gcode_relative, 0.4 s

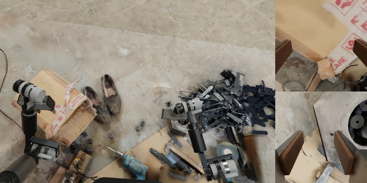R 577 -215 123, 18 -1 -98, -4 -100 0, 37. L 491 470 335, 2 -2 -100, 2 -100 2, 74. Camera 79 -25 1445, 45 2 -89, 7 -100 1

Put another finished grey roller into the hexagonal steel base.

T1 G91 G1 X-5.4 Y111.5 Z-33.9 A0.2 B0.9 C1.3 S36.6
